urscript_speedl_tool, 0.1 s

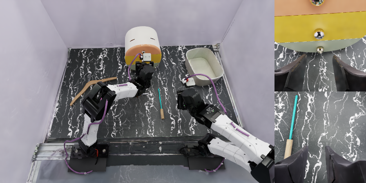R 214 806 415, -13 59 80, 99 0 16, 32. L 18 810 644, -1 22 97, 100 2 1, 48. Camera 951, -2 86 50, 100 3 0

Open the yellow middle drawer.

speedl(in_tool([0.000, 0.000, 0.000, 0.00, 0.00, 0.00]), a=5) # right
rq_move(166) # right
speedl(in_tool([0.029, 0.015, 0.078, 0.00, 0.00, 0.00]), a=5) # left
rq_move(118) # left
